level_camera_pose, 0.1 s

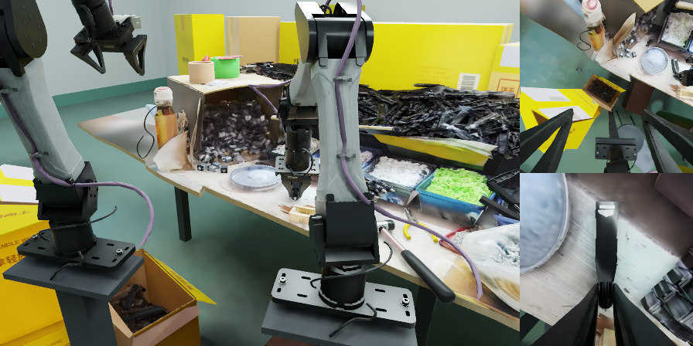R 89 410 825, 2 97 24, 100 0 -8, 17. L -300 106 813, 11 89 45, 97 0 -25, 90. Camera 426, 0 40 92, 100 0 0
R522603456502597524600500492017 L425527453511589545597500475090

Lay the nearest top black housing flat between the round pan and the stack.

R522602456501597524600500493030 L428532455508589544598502478084
